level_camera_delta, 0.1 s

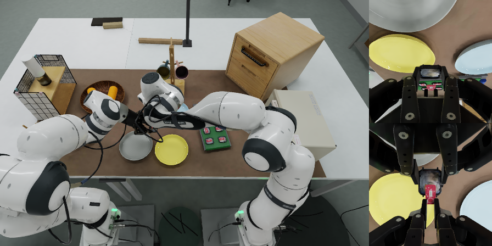R -125 895 548, -1 100 -2, -1 2 100, 13. L -167 919 546, 65 76 2, -3 0 100, 37. Camera 1037, 1 85 53, 100 -2 0

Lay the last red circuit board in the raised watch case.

R500494497502499498487 L500500500500500500463
